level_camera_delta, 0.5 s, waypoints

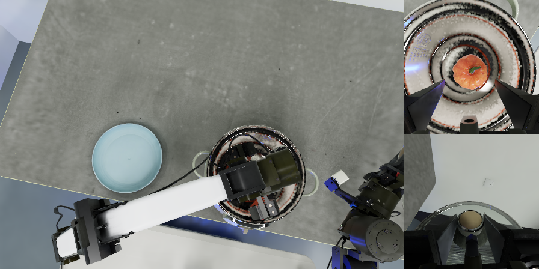R 382 524 87, 60 -4 80, -19 -98 10, 45. L 120 682 50, 22 97 8, 33 1 -94, 88. Camera 813, 0 97 23, 100 0 0

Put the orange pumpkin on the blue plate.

R500496500492500478455 L509526502499501499500
